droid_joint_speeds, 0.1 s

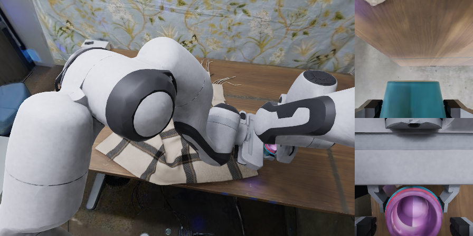R joints 15 -3 -17 -151 -4 148 -39, 430 -262 171, 1 -2 -100, 100 -8 1, 78. L joints -19 38 -21 -114 -106 129 20, 431 -252 128, -7 -96 -26, 100 -8 0, 65. Camera -6 -2 807, 60 10 -80, 17 -99 0

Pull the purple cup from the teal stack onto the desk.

[0.00, 0.06, 0.00, -0.01, 0.03, 0.08, -0.02, 0.00, 0.00, 0.00, 0.00, 0.00, 0.00, 0.00, 0.00, 0.22]
